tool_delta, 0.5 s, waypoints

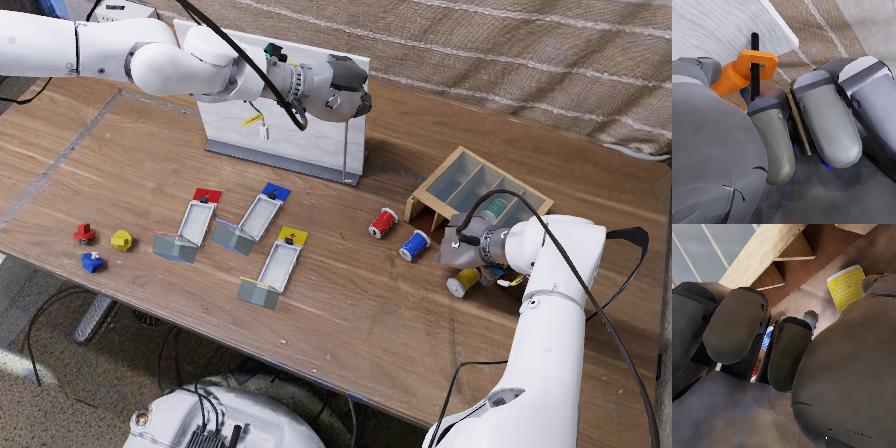R 242 845 456, 33 93 15, 69 -14 -71, 47, tips -17 -138 238, -15 -191 237, 4 -138 136, 28 -137 128, 37 -151 114. L 19 633 685, 20 42 89, 98 -2 -21, 18, tips -51 154 219, -50 180 220, -24 140 125, -1 144 121, 16 150 113. Camera 901, 0 84 55, 100 0 0

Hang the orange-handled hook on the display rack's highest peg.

R500500499500500500503t500499500i500500500 L500500500500500500515t497495502i498505501
